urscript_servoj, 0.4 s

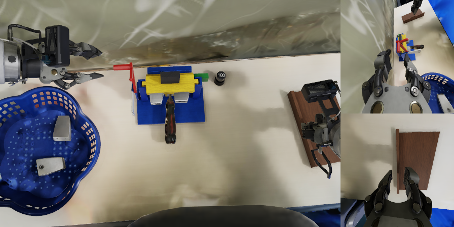R joints 21 -9 -31 -119 0 27 46, 402 -328 66, 42 9 -91, 21 -98 0, 32. L joints -11 -28 12 -83 47 -54 25, 482 181 252, 16 -90 -41, -96 -5 -27, 33. Camera 189 27 908, 28 0 -96, 0 -100 0
servoj([0.3608, -0.1516, -0.5407, -2.0799, -0.0048, 0.4656, 0.7969]) # right
rq_move(188) # right
servoj([-0.1842, -0.4835, 0.2072, -1.4449, 0.8242, -0.9503, 0.4319]) # left
rq_move(186) # left

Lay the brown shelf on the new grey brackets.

servoj([0.3219, -0.1801, -0.5613, -2.0489, 0.0041, 0.4645, 0.7376]) # right
servoj([-0.1814, -0.4856, 0.2077, -1.4465, 0.8238, -0.9480, 0.4319]) # left
rq_move(187) # left
